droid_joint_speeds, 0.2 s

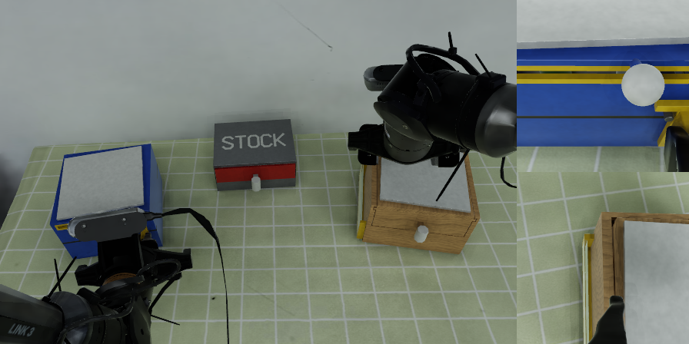R joints 31 114 -91 -32 56 55, 451 -153 134, 46 -24 -85, -22 -96 15, 70. L joints -29 105 -28 -45 -47 13, 368 222 57, 84 12 -52, 14 -99 0, 7. Camera 24 42 581, 67 2 -74, -1 -100 -4

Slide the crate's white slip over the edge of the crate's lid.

[0.00, 0.03, 0.08, -0.04, -0.09, 0.07, 0.31, -0.14, 0.06, -0.09, -0.38, -0.05, 0.43, 0.99]
